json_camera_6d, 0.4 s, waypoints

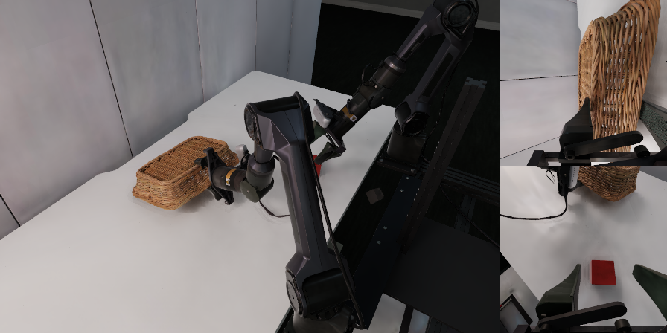R 188 -50 1022, -63 66 42, -15 -63 76, 89. L -125 19 961, -65 -11 76, 31 86 39, 74. Camera 703, 1 -77 -64
{"right": {"position": [0.188, -0.050, 1.022], "rotation": [-0.765, -0.414, -0.493, -0.154, -0.626, 0.765], "gripper": 0.089}, "left": {"position": [-0.125, 0.019, 0.961], "rotation": [0.698, -0.489, 0.523, 0.311, 0.865, 0.394], "gripper": 0.074}}

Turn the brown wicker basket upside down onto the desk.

{"right": {"position": [0.186, -0.005, 1.057], "rotation": [-0.819, -0.376, -0.433, -0.121, -0.625, 0.771], "gripper": 0.086}, "left": {"position": [-0.125, 0.020, 0.964], "rotation": [0.695, -0.496, 0.521, 0.316, 0.861, 0.399], "gripper": 0.099}}
